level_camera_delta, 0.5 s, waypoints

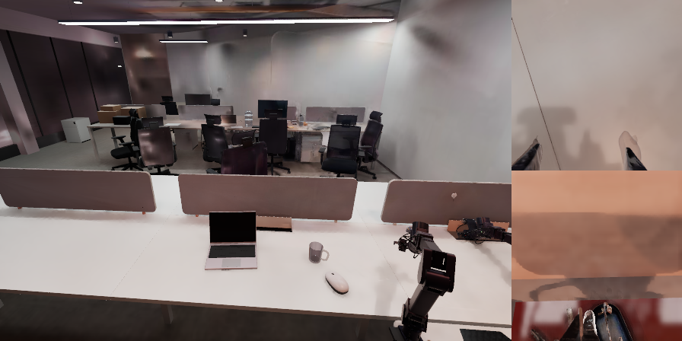R 1358 989 1278, 7 69 72, 99 0 -10, 1. L 775 821 947, 33 74 59, 89 -2 -46, 52. Camera 976, 0 38 92, 100 0 0

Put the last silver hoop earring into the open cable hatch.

R494499500500499500519 L495497510503496500501
